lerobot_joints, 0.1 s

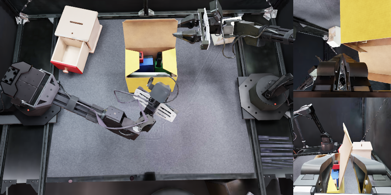R joints -50 -12 50 -60 -62 48, 181 -94 268, 0 100 -1, 99 0 -11, 30. L joints -23 24 -7 67 73 -99, -12 -62 217, 74 -51 -44, 57 82 2, 0. Camera -285 9 1010, 29 0 -96, -2 -100 -1
{"right_j1.pos": -49.7, "right_j2.pos": -11.6, "right_j3.pos": 49.8, "right_j4.pos": -60.4, "right_j5.pos": -61.6, "right_j6.pos": 48.4, "right_grip.pos": 55, "left_j1.pos": -23.3, "left_j2.pos": 24.2, "left_j3.pos": -7.4, "left_j4.pos": 67.5, "left_j5.pos": 72.7, "left_j6.pos": -98.8, "left_grip.pos": 0}

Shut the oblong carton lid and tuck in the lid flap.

{"right_j1.pos": -46.5, "right_j2.pos": -15.0, "right_j3.pos": 52.9, "right_j4.pos": -58.0, "right_j5.pos": -59.6, "right_j6.pos": 36.4, "right_grip.pos": 37, "left_j1.pos": -23.3, "left_j2.pos": 23.4, "left_j3.pos": -7.1, "left_j4.pos": 68.1, "left_j5.pos": 72.8, "left_j6.pos": -99.1, "left_grip.pos": 0}
